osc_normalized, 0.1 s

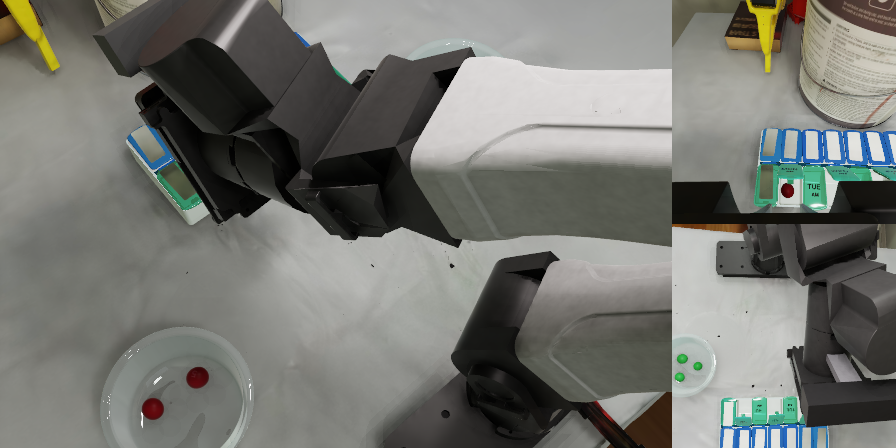R 258 65 71, 77 2 -64, 3 -100 0, 25. Camera -21 186 558, 34 -29 -89, -64 -76 0

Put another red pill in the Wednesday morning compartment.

[-0.097, 0.105, 0.032, 0.002, 0.006, 0.189, 0.34]
